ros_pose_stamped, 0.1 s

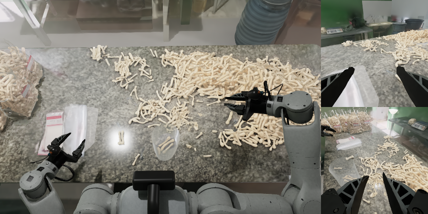R 398 -294 371, 38 75 -54, 89 -45 0, 32. L 304 375 208, 86 -37 -34, -41 -91 -2, 82. Camera -23 -37 1195, 44 2 -90, 0 -100 -2
right_pose: {position: {x: 0.3977, y: -0.2936, z: 0.3708}, orientation: {x: -0.746, y: -0.460, z: -0.409, w: 0.253}}
right_gripper: {position: 0.0323}
left_pose: {position: {x: 0.3037, y: 0.3754, z: 0.2075}, orientation: {x: 0.800, y: -0.177, z: 0.562, w: 0.109}}
left_gripper: {position: 0.0822}

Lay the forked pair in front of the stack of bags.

right_gripper: {position: 0.0333}
left_pose: {position: {x: 0.3167, y: 0.3687, z: 0.2044}, orientation: {x: 0.805, y: -0.183, z: 0.554, w: 0.107}}
